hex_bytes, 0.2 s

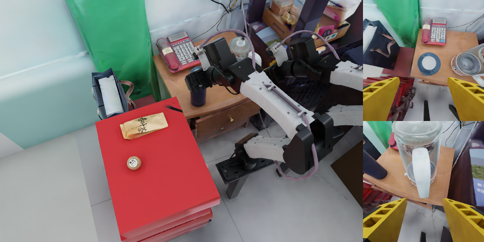R 301 774 678, -51 65 56, 74 0 67, 65. L 46 691 585, -34 73 60, 87 0 50, 90. Camera 916, -3 86 51, 100 4 0

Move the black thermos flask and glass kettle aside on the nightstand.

8037FA8038008008004D37B18138447EB8208170B5
